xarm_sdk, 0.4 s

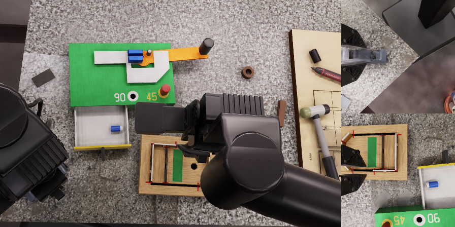R 331 -74 61, 0 0 -100, 96 27 0, 12. L 179 160 24, 0 0 -100, 49 87 0, 27. Camera 142 55 866, 28 -9 -96, 30 -94 18
right.set_servo_cartesian([330.5, -74.4, 61.2, 180.0, 0.2, 105.7])
right.set_gripper_position(100)
left.set_servo_cartesian([179.5, 159.8, 24.2, -179.9, -0.2, 150.8])
left.set_gripper_position(219)

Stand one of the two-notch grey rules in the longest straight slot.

right.set_servo_cartesian([330.3, -74.3, 61.4, 180.0, 0.1, 105.7])
right.set_gripper_position(107)
left.set_servo_cartesian([179.4, 159.9, 18.8, -179.8, -0.3, 150.7])
left.set_gripper_position(208)
